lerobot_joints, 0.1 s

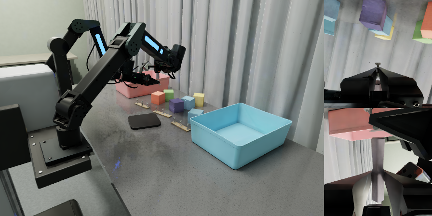R joints 19 144 114 1 -60 -22, 530 90 236, 13 96 -24, -98 15 10, 20. L joints -18 130 56 60 2 -14, 518 77 161, 90 -34 -26, 28 93 -24, 5. Camera -80 -836 470, 52 76 -39, 82 -57 -1
{"right_j1.pos": 18.7, "right_j2.pos": 144.0, "right_j3.pos": 114.2, "right_j4.pos": 1.0, "right_j5.pos": -60.3, "right_j6.pos": -21.7, "right_grip.pos": 24, "left_j1.pos": -17.7, "left_j2.pos": 130.0, "left_j3.pos": 55.8, "left_j4.pos": 59.8, "left_j5.pos": 2.1, "left_j6.pos": -13.8, "left_grip.pos": 5}

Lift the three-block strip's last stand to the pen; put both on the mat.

{"right_j1.pos": 18.7, "right_j2.pos": 144.0, "right_j3.pos": 114.2, "right_j4.pos": 1.0, "right_j5.pos": -60.3, "right_j6.pos": -21.7, "right_grip.pos": 0, "left_j1.pos": -19.0, "left_j2.pos": 131.8, "left_j3.pos": 52.3, "left_j4.pos": 63.9, "left_j5.pos": 1.1, "left_j6.pos": -13.3, "left_grip.pos": 0}
